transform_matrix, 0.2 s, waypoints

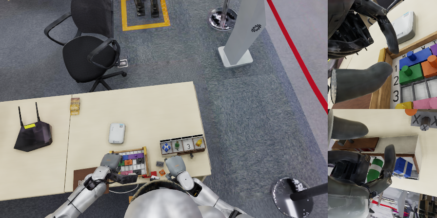R 332 -33 73, 8 1 -100, 80 60 7, 28, tips -50 146 34, -13 177 84, -19 120 31, -40 123 35, -59 115 34. L 355 221 85, 6 3 -100, -97 25 -5, 19, tips 45 -120 83, 40 -147 118, 16 -111 61, -1 -116 67, -23 -112 66. Camera 35 -6 1305, 46 -1 -89, -6 -100 -2
right matrix: -0.598 0.798 0.080 0.332 0.801 0.599 0.009 -0.033 -0.041 0.070 -0.997 0.073; gripper: 0.028; thumb: -0.050 0.146 0.034; index: -0.013 0.177 0.084; middle: -0.019 0.120 0.031; ring: -0.040 0.123 0.035; little: -0.059 0.115 0.034
left matrix: -0.252 -0.966 0.059 0.355 -0.967 0.254 0.032 0.221 -0.046 -0.049 -0.998 0.085; gripper: 0.019; thumb: 0.045 -0.120 0.083; index: 0.040 -0.147 0.118; middle: 0.016 -0.111 0.061; ring: -0.001 -0.116 0.067; little: -0.023 -0.112 0.066

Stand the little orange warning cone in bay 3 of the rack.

right matrix: -0.673 0.735 0.078 0.312 0.736 0.676 -0.025 0.004 -0.071 0.040 -0.997 0.074; gripper: 0.026
left matrix: -0.260 -0.964 0.062 0.355 -0.964 0.263 0.037 0.221 -0.052 -0.050 -0.997 0.084; gripper: 0.024
